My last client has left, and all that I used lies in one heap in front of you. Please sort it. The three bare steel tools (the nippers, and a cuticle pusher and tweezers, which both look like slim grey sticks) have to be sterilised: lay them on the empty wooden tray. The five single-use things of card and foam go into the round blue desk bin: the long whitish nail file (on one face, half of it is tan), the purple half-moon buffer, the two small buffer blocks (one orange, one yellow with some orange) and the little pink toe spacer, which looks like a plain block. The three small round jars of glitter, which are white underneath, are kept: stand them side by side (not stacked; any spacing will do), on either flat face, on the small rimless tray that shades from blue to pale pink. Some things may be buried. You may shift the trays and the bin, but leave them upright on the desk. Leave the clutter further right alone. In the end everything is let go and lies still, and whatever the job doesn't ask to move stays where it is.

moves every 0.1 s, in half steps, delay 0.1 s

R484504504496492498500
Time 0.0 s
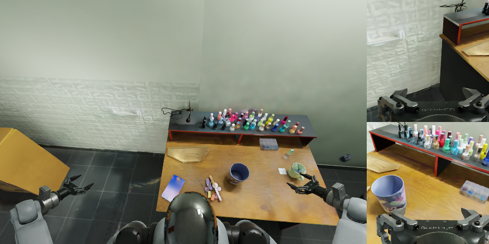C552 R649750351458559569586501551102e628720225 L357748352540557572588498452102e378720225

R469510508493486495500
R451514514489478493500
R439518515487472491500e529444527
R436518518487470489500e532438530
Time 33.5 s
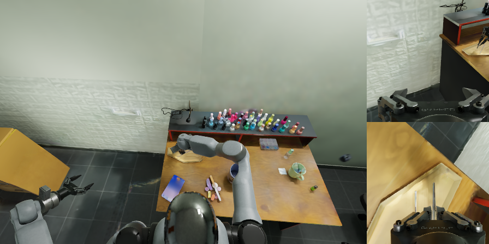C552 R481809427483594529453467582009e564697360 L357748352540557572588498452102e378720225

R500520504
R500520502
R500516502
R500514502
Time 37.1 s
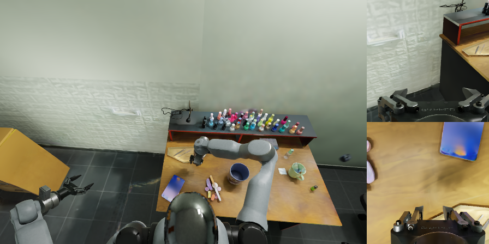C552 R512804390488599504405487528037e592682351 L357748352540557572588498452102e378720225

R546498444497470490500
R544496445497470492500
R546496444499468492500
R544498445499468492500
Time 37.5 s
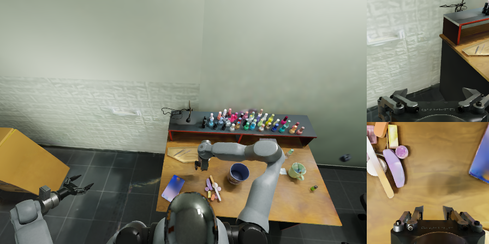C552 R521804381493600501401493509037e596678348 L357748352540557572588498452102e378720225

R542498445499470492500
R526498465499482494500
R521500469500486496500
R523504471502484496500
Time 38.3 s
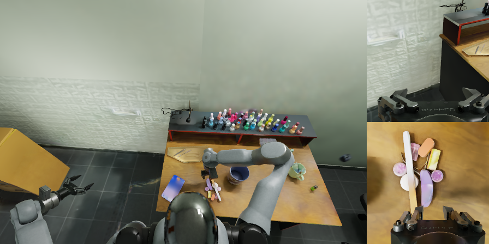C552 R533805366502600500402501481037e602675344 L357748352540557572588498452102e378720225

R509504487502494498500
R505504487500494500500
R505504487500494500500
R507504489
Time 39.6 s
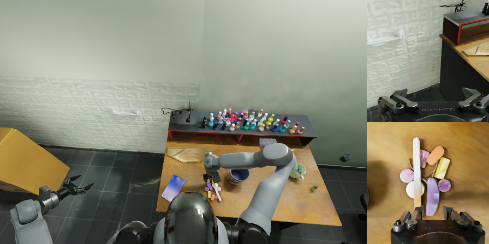C552 R537809362504600501403504475037e604677344 L357748352540557572588498452102e378720225

R501542492
R500534498
R500526498
R498512502500500500463
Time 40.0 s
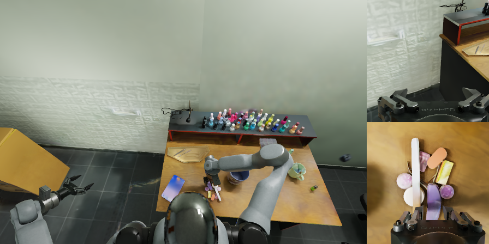C552 R537816361504600501403504475037e603681345 L357748352540557572588498452102e378720225

R498504500500500500463
R498500502500500500474
R498500500500500500480
R498500500500500500480
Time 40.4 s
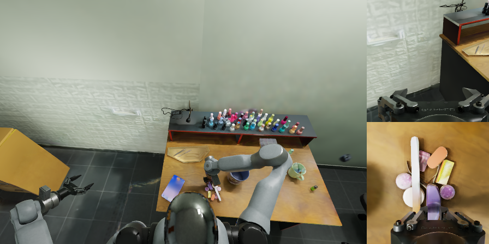C552 R537817361504600501403504475021e603680345 L357748352540557572588498452102e378720225

R498500500500500500480
R498472500
R498444500
R497426506
R498426504
R500456504
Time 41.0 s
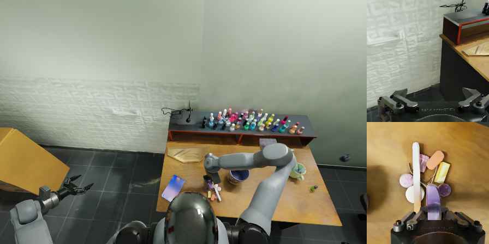C552 R537805361504600500403504475021e604675343 L357748352540557572588498452102e378720225

R500484504
hold
hold
R516478502500506500490
R533456506500514500490
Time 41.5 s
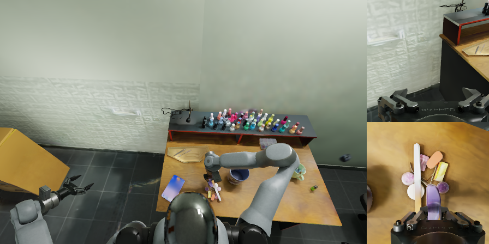C552 R538802361504600500403504477021e607671339 L357748352540557572588498452102e378720225

R552428514502522500490
R562414517502524500490
R569412520502526502490
R571418520502530502490
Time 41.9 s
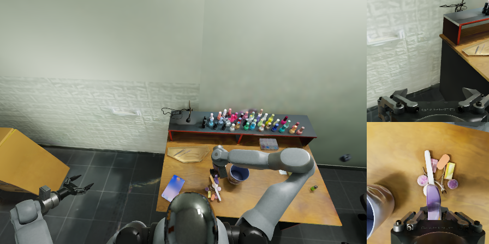C552 R548788363504600499401504491020e615665330 L357748352540557572588498452102e378720225

R567440518502530500490
R561458519502526500490
R562476517500528500490
R567484518502530500490
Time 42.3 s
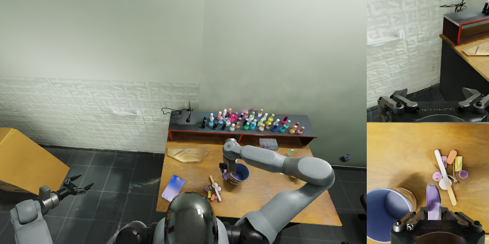C552 R560778366504600499401504510020e623662317 L357748352540557572588498452102e378720225

R569492518502532500490e535522458
R568494516500532502490e534526460
R566496516500532502490
R569496518500532500490
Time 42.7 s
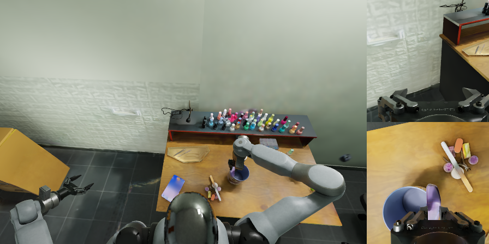C552 R575776369503600498406504534020e630666309 L357748352540557572588498452102e378720225

R562510515500528500490
R556524516502526500490
R533548508500516500490
R514564502500508500490
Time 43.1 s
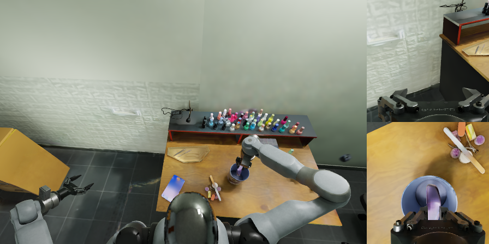C552 R585780373503600499413503549020e633669306 L357748352540557572588498452102e378720225

R504570496
R502570496
R502570498
R502568498
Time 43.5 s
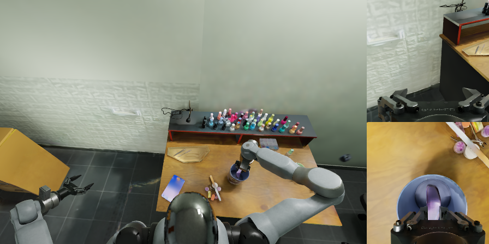C552 R586794373503600499414503550020e632673310 L357748352540557572588498452102e378720225

R502542498
R502536498
R500538504
R500540498
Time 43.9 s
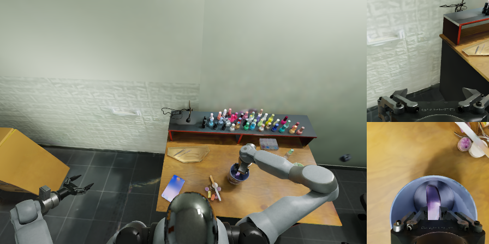C552 R586803372503600498414503550020e631676314 L357748352540557572588498452102e378720225

R502528500
R502524500
R502522502e501516506
R502520500e501516506
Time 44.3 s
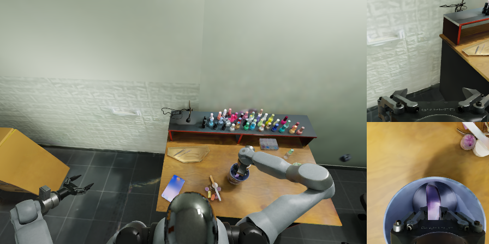C552 R586807372503600498414503550020e631678316 L357748352540557572588498452102e378720225

R500514502
R500512502
R500512502
R500512502
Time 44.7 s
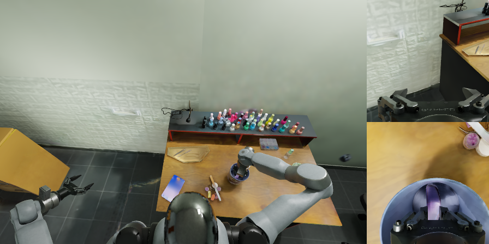C552 R586810372503600498414504550020e631680317 L357748352540557572588498452102e378720225

R500512502
R500508502
R500504502500500500521
R500500504500500500521
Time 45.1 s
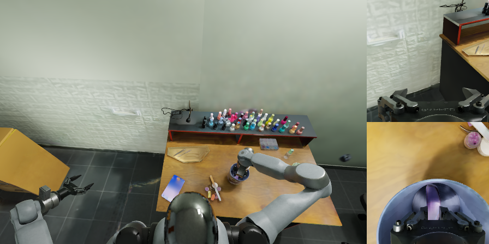C552 R586812372503600498414503551022e630680318 L357748352540557572588498452102e378720225

R500500502500498500518
R498500502500498500506
hold
hold
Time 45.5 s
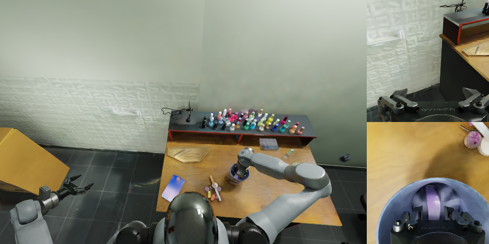C552 R586812372503600498413504550040e630680317 L357748352540557572588498452102e378720225

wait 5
R500472500
R500444500
R500410502
R498390502
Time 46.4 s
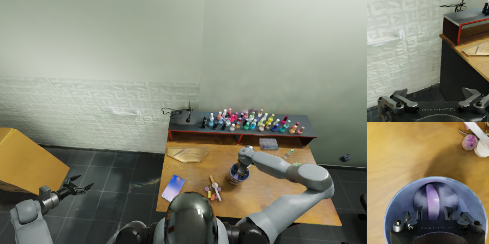C552 R586803372503600497413505550040e631677314 L357748352540557572588498452102e378720225

R497380506
R499380506
R483406496502496500500
R466430488502492500500
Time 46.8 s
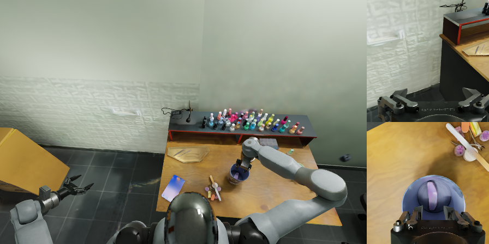C552 R585780372503600498413504549040e633671306 L357748352540557572588498452102e378720225

R449466474502486500492e496486496
R440488473502482500492
R436504465500482500494
R436508465500482500500
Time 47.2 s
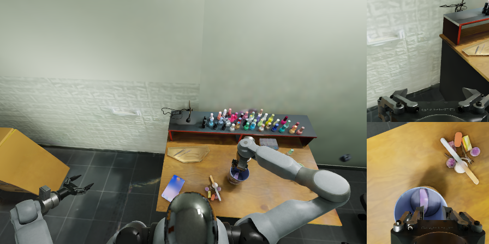C552 R576776367503600499409504542033e632668306 L357748352540557572588498452102e378720225

R437514465498482500500
R440520467498482500500
R444528468500484500500
R446534466500484500500
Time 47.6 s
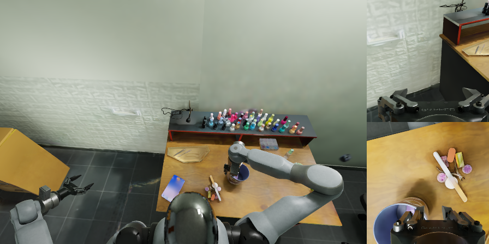C552 R562780361503600499404503529033e628666313 L357748352540557572588498452102e378720225

R450540468498484500500
R452546469498486498500
R456550471500488498500
R456550471500486500500
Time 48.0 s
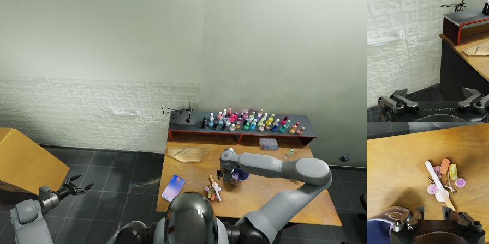C552 R554788356503600500402503521033e623667321 L357748352540557572588498452102e378720225

R456550471498486500500
R457548473498488500500
R474530481498492500500
R478526482498494500500
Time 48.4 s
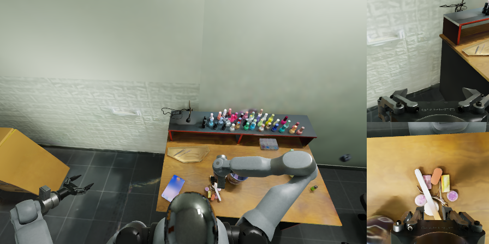C552 R545797351503600499401503512033e616670331 L357748352540557572588498452102e378720225

R476528487500492500500
R476528485500492498500
R485518490
R487516491500496500500e491518513
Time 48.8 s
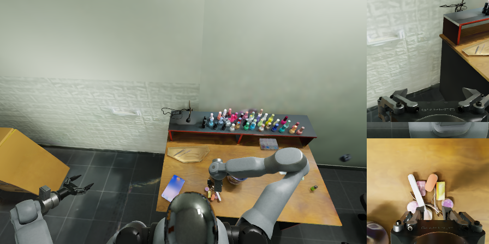C552 R541802348504600499400504508033e612673336 L357748352540557572588498452102e378720225

R487514493e495518511
R489514493500498500500
R492510497
R494510497500496500500
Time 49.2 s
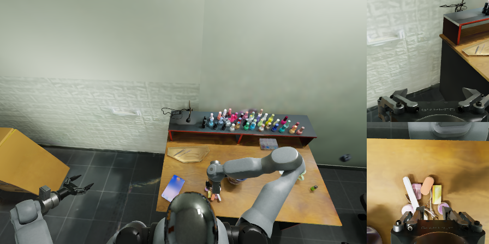C552 R539805347504600499400504507033e610675338 L357748352540557572588498452102e378720225

R492508497
R493508495
R494508497
R496506498
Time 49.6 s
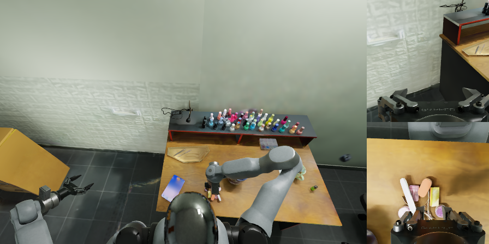C552 R537806346503600499400504505033e609676340 L357748352540557572588498452102e378720225

hold
hold
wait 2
R498516496
R497530492
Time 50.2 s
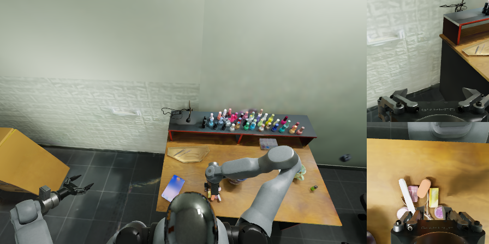C552 R536808347503600500400503505033e608678341 L357748352540557572588498452102e378720225

R501540490
R504540496
R504532498
R502526498
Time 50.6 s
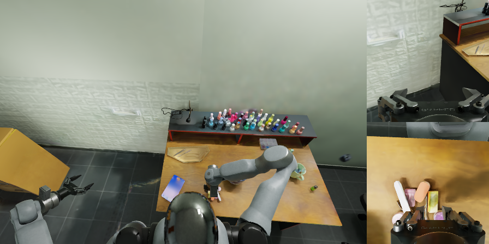C552 R536815346503600500400503505033e606682343 L357748352540557572588498452102e378720225

R502514498500500500467
R502506498500500500467
R502500500500500500478
R502500498500500500488
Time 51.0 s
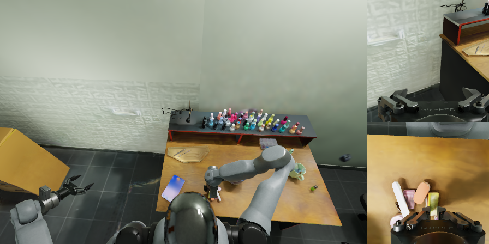C552 R536817346503600500400503505013e606683344 L357748352540557572588498452102e378720225

R502500498500500500488
R502500498498500498488
R502472500
R500444502
R496428504
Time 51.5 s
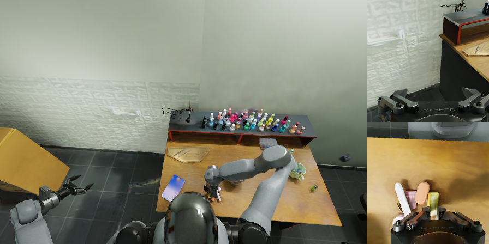C552 R537812345504600499400504505013e607680342 L357748352540557572588498452102e378720225

R498430502
R498458502e520482480
R498484502e511498491
hold
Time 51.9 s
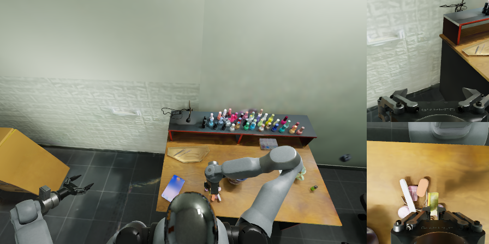C552 R536803346504600500400504505013e609675339 L357748352540557572588498452102e378720225

hold
hold
R519480506500506500490
R536460516500512500490
R554434534502520502490
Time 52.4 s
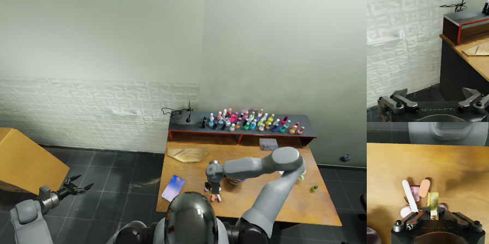C552 R539800346504600499400504507013e612674336 L357748352540557572588498452102e378720225

R567420538502522502490
R572416544502524500490
R572420544502526500490
R566438545504526500490
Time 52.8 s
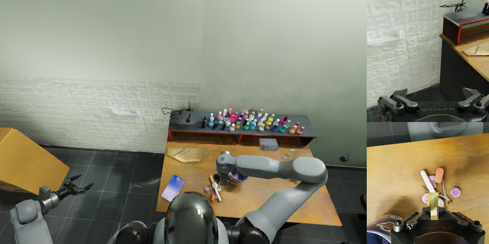C552 R553783354504600498403504524013e625669320 L357748352540557572588498452102e378720225

R559456539502524500490
R558472533500526500490
R561480537502528502490
R563488535502530502490
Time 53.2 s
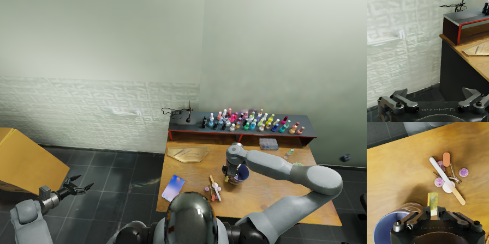C552 R565777361503600498409504541012e631669310 L357748352540557572588498452102e378720225

R564492535500532500490
R565494537500532500490
R565494537502532500490
R563504535500530500490e503494488
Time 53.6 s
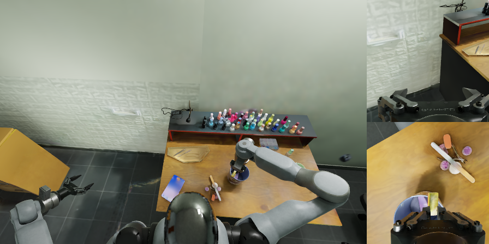C552 R577776368503600498420503560012e634671305 L357748352540557572588498452102e378720225

R560512533500528500490e500490496
R543536523500520498490
R521556512500510500490
R508572501
